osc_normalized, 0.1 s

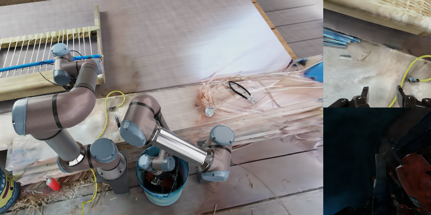R -21 -62 -174, -10 -55 -83, 55 66 -51, 31. L 423 435 250, 0 0 -100, 36 -93 0, 49. Camera -491 78 1363, 55 -7 -83, -13 -99 0

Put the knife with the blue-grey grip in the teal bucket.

[0.001, -0.003, -0.001, 0.000, 0.000, 0.000, 1.00, 0.000, 0.000, 0.000, 0.000, 0.000, 0.000, -0.15]
